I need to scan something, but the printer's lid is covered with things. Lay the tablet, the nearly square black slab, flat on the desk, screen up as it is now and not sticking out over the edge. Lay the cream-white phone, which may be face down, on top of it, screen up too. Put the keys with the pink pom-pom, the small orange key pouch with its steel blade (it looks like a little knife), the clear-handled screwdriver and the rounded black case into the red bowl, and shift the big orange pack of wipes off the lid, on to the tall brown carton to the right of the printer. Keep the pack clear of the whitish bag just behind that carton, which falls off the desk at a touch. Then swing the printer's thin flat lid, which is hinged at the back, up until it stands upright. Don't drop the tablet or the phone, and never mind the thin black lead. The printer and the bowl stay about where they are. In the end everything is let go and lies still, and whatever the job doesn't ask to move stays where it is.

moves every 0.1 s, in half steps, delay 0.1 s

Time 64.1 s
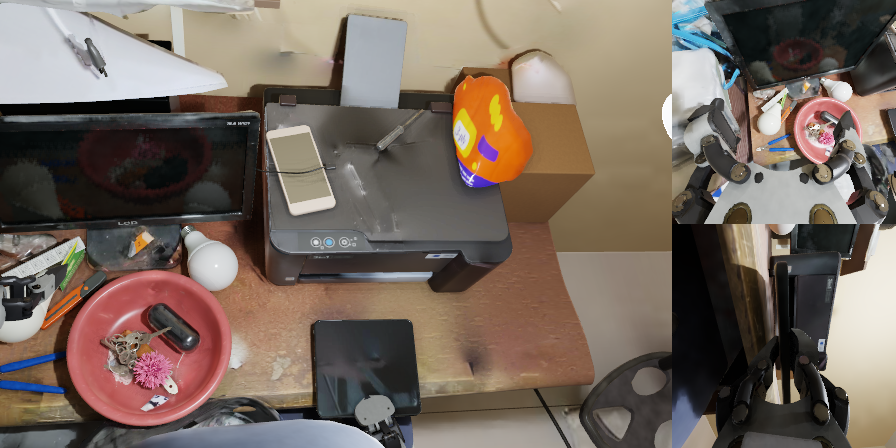C562 R552752304457493590499400492011e619688240 L435684325505556583600500494121e399697220

R500510500
R496506500499498502490
R497506501
R499506502
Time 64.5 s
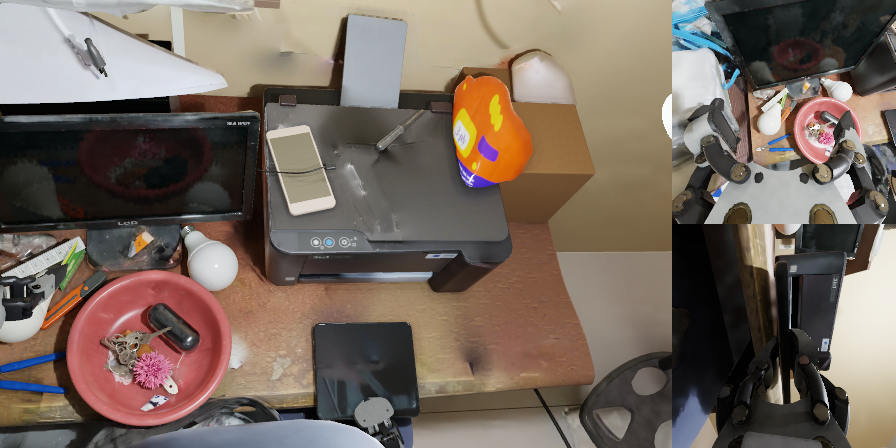C562 R552754304456494590499400493011e619691236 L435684325505556583600500494121e399697220

R499504502
hold
R495496502
R496496500
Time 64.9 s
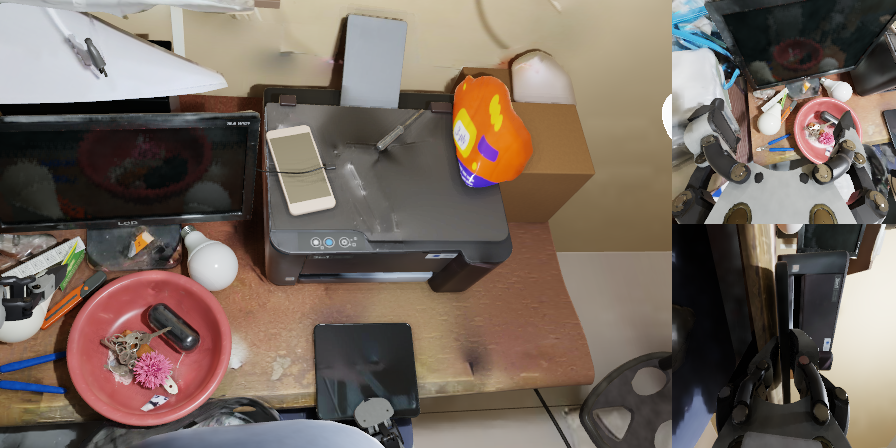C562 R553755304457494590499400493011e619692234 L435684325505556583600500494121e399697220

R496496500
R496496500
R496496500
R496496500
R497496501
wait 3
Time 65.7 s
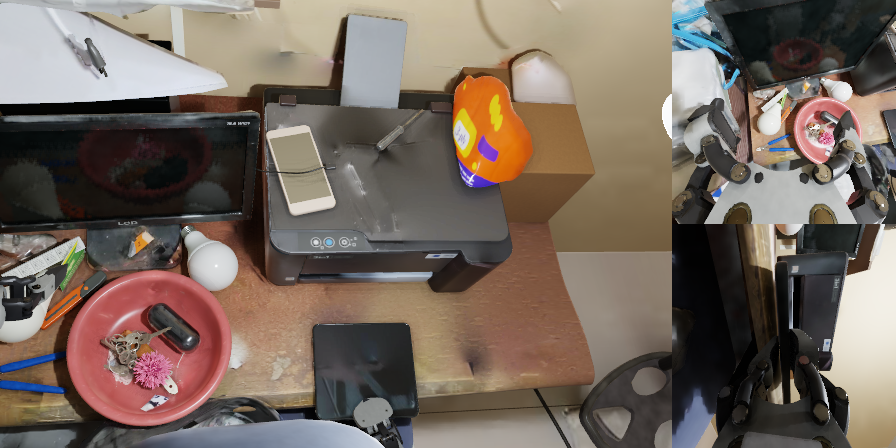C562 R552755304457494590500400493011e619692234 L435684325505556583600500494121e399697220

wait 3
R500498500500500500522
R500500500500500500522
R500502500500500500517
R503504499
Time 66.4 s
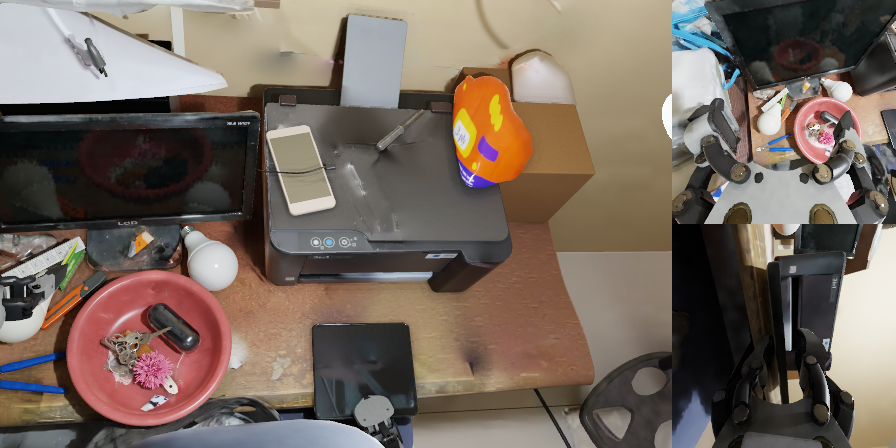C562 R552754305457492590501400492032e619692234 L435684325505556583600500494121e399697220

R503506497
R503508497
R503506497
R504508476491504496500
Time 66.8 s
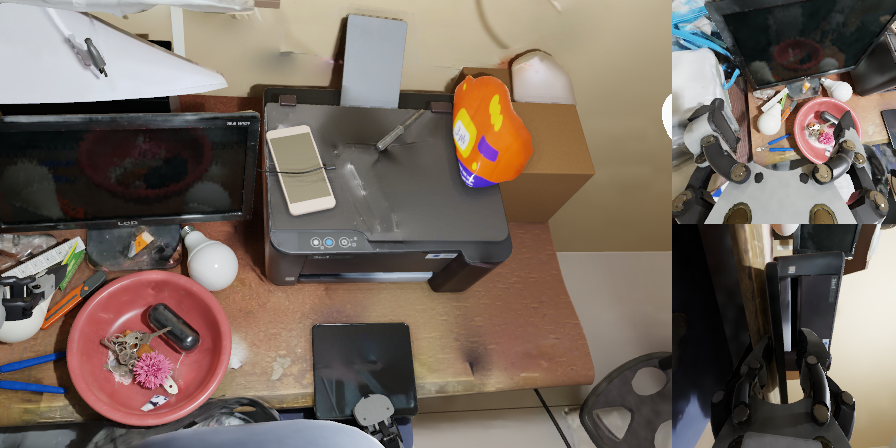C562 R552754305457492590501400492032e619691233 L435684325505556583600500494121e399697220

R506510455483506495500
R507512442479504493500
R508514440479504493500
R507512462477512493493
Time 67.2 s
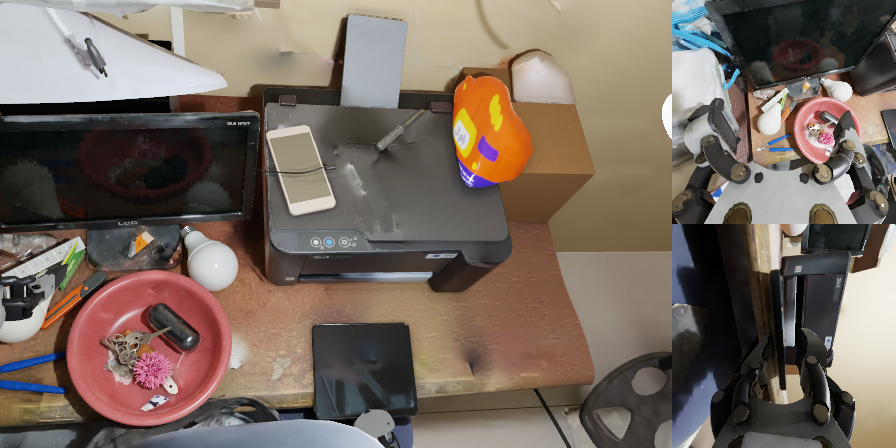C562 R553754296460504592498400503032e622688231 L435684325505556583600500494121e399697220

R504512484473520493493
R500506496474522495488
R498504495476522494492e503498488
R499504497476522494488e500502489
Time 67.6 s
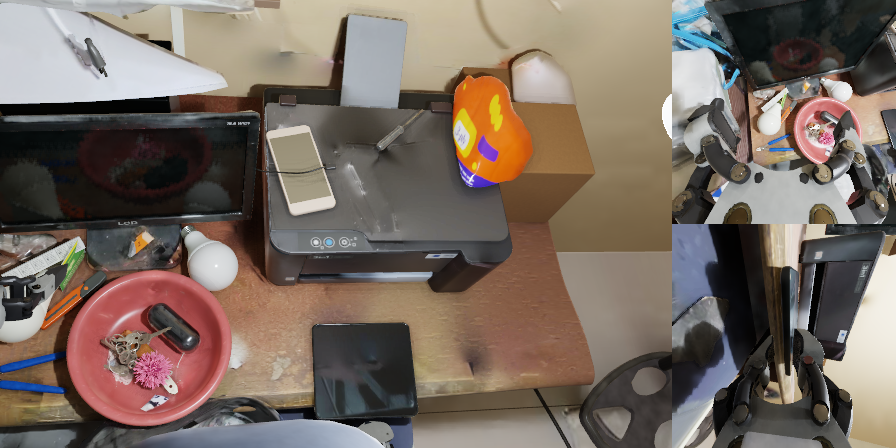C562 R553756295475522594495402521019e624686229 L435684325505556583600500494121e399697220

R498506495474522495491
R495504496474520494491
R494502498476520494495
R496500500486512498492
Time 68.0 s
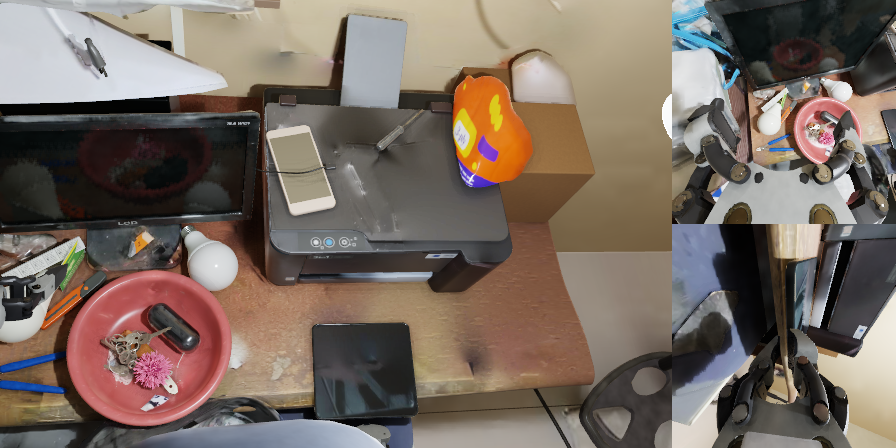C562 R554757294492540591496408540005e623687229 L435684325505556583600500494121e399697220

R494500500
R501504498
R502506496
R502506496
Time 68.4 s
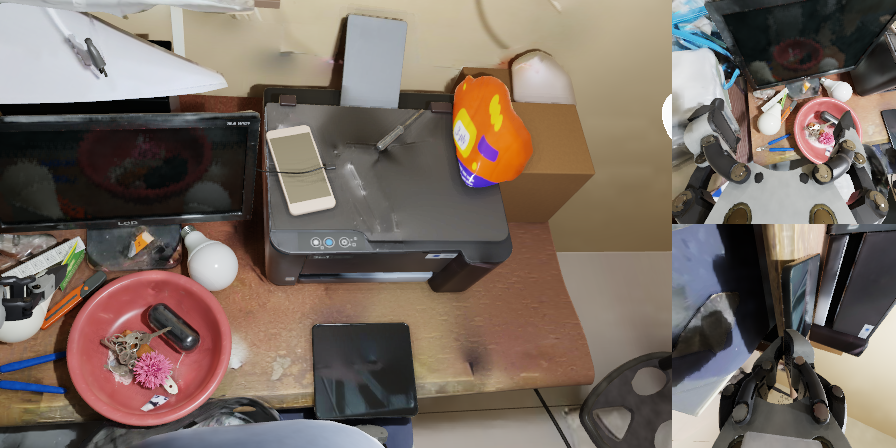C562 R553756294493541591497409541000e623688230 L435684325505556583600500494121e399697220

R500504515
R499504534
R500500548
R499500549
R498500545
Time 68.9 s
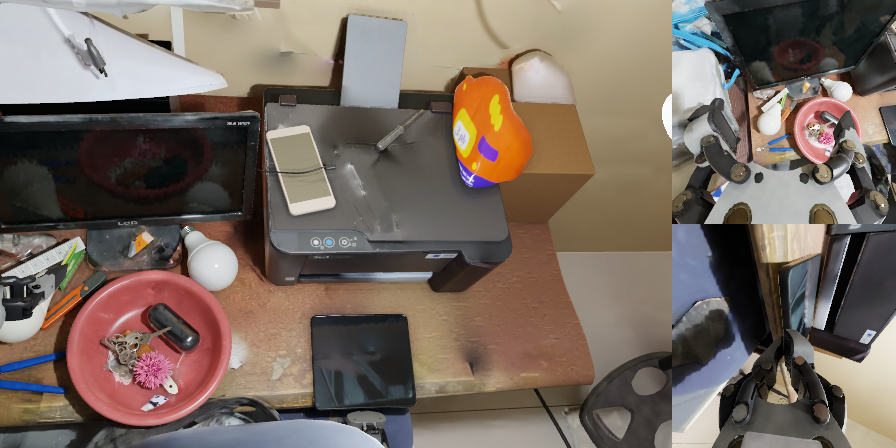C562 R552756302493542590497409542000e622688232 L435684325505556583600500494121e399697220

R500500537
R501502529
R502504516e494506498
R501504513e495508496
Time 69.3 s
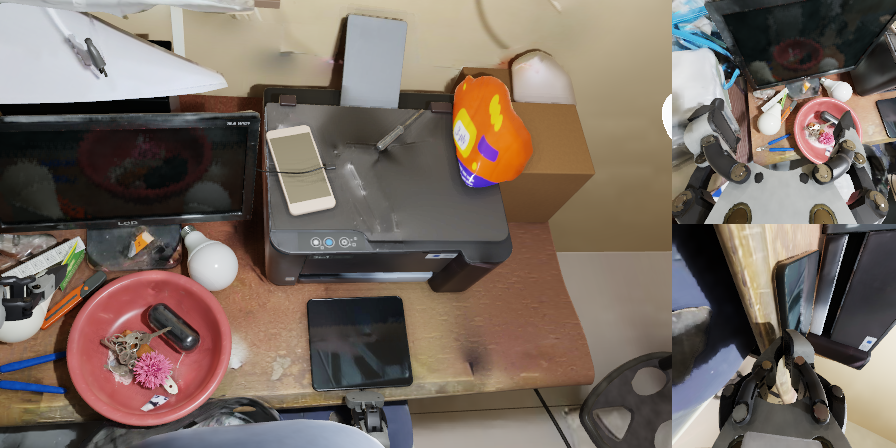C562 R552756309493541591497409541000e621689233 L435684325505556583600500494121e399697220

R502506512
R502506512
R502506510
R501504509
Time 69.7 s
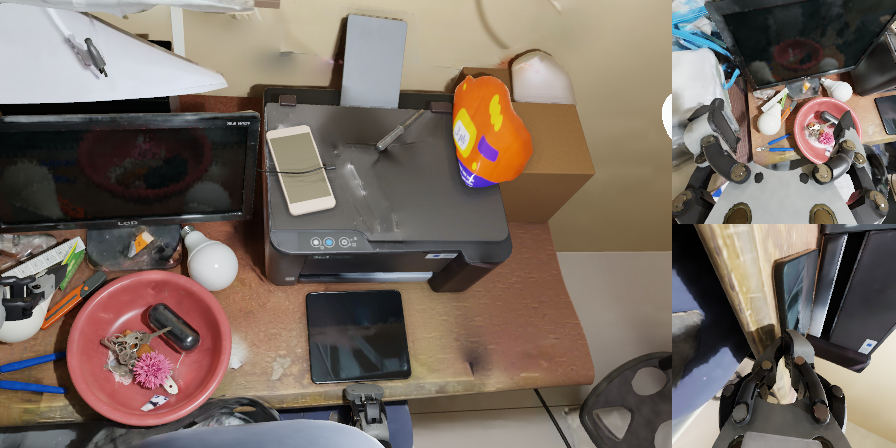C562 R552756311493541591497409541000e621689233 L435684325505556583600500494121e399697220

R501504509
R500504511
R501506507
R503506503
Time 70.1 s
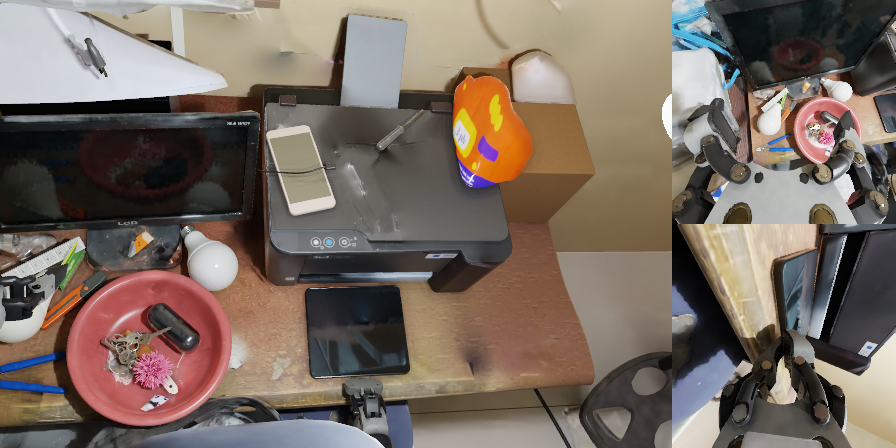C562 R551756313493541591497409541000e620690234 L435684325505556583600500494121e399697220

R502506501
R503504499
R503504499
R503506499
R503506499
R503506499
R503506499
R503506499
R501504498
hold
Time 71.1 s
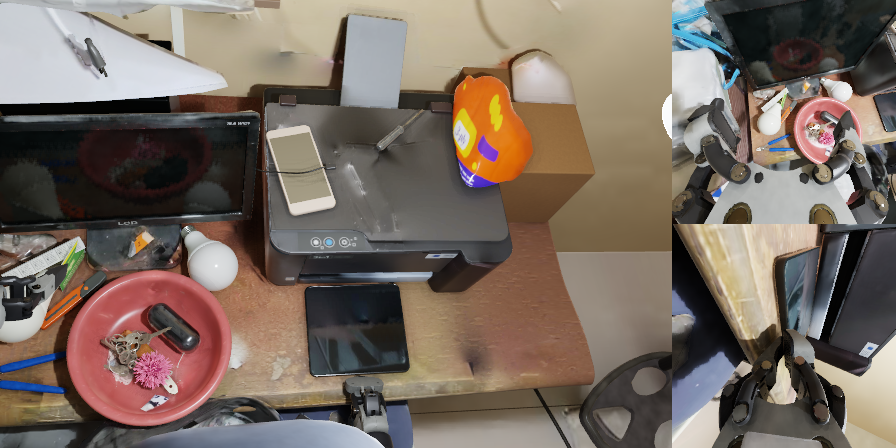C562 R552756313493542591497409541000e621689234 L435684325505556583600500494121e399697220

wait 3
R500474496499502502514
R500446494498504504506
R498424525497508512513
R498416556494510519509
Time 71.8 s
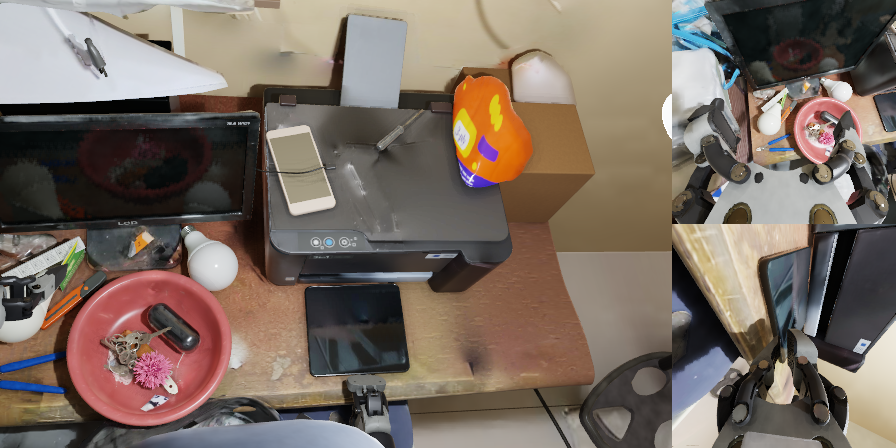C562 R551749313494545589501411545008e622687235 L435684325505556583600500494121e399697220

R496406576495510522522
R495406578493510521516
R498404573493512521519
R498402566494514524512
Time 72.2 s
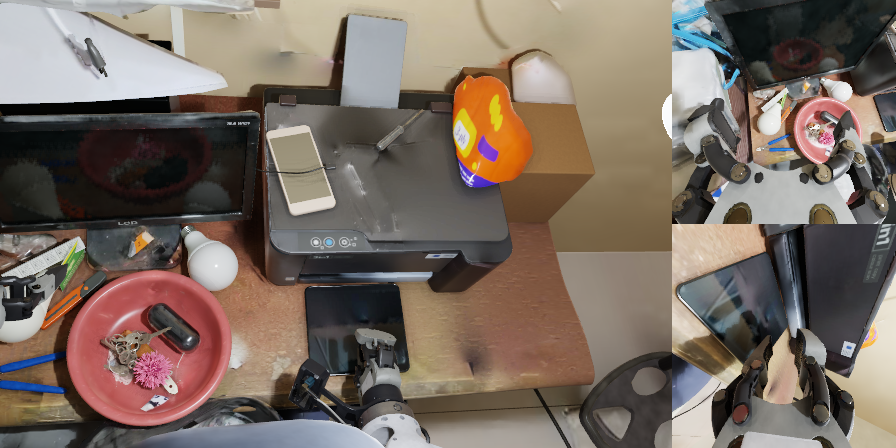C562 R550732327494551586519416551033e623683240 L435684325505556583600500494121e399697220

R500404556492516525507
R498406551492518525500
R498404545491518527500e481508529
R498406540490520528500e478510532
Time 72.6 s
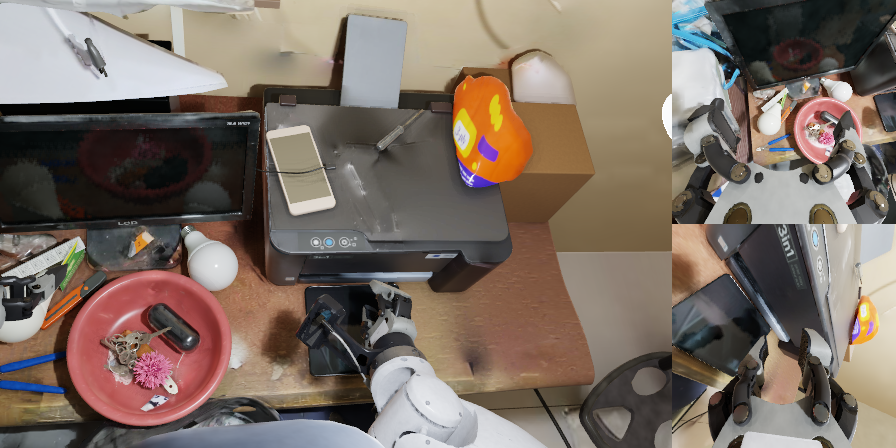C562 R551716336495558581540426555040e621682246 L435684325505556583600500494121e399697220

R499416543493522527500
R498426547494524526500
R501442550494526526500
R499452554496528524500
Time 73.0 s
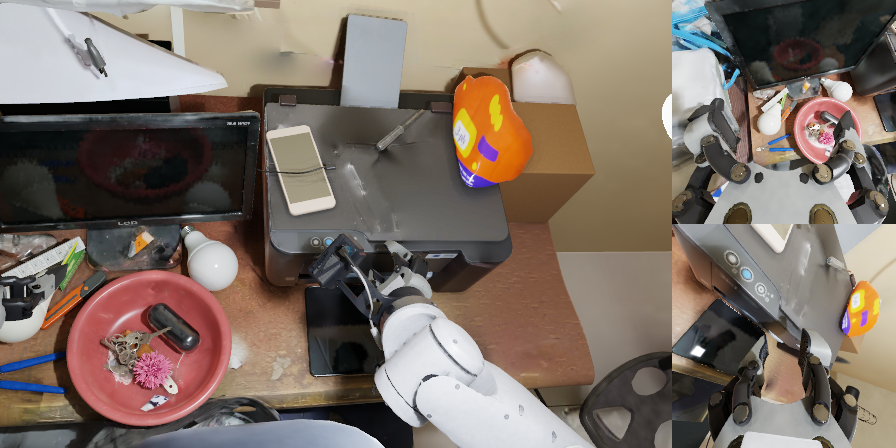C562 R551702345498563578561439551040e615684254 L435684325505556583600500494121e399697220

R501470559498532521500
R498480562500532520500e458494554
R498488562501532518500e459486552
R502492562500532515500
